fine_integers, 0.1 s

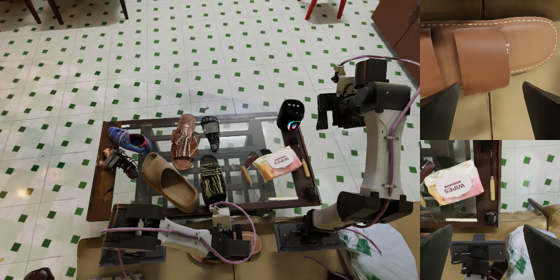R 270 -355 308, 46 -1 -89, -1 -100 1, 83. L -22 -22 -11, 32 -27 -91, -4 -96 27, 76. Camera -134 48 964, 50 -3 -87, -7 -100 -1
26992,-35548,30831,30433,-142,7458,8333,-2214,-2171,-1148,28290,82,4723,7575

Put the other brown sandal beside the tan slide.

26997,-35547,30833,30431,-137,7464,8308,-2040,-1451,-1658,28456,119,4917,7591
